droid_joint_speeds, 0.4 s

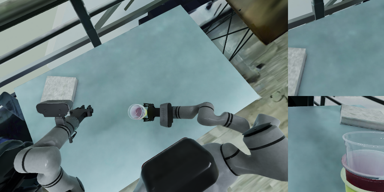R joints -8 99 -128 -113 -135 -34 140, 290 -54 63, 51 62 -60, 84 -51 18, 56. L joints -38 -107 70 111 140 110 -177, 417 165 196, 48 -31 -82, -51 -86 2, 24. Camera 167 14 855, 24 -14 -96, -52 -86 0

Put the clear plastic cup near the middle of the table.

[-0.19, -0.04, -0.22, 0.19, 0.24, 0.62, -0.19, 0.18, -0.28, 0.00, 0.24, -0.03, -0.11, 0.18, -0.30, 0.63]
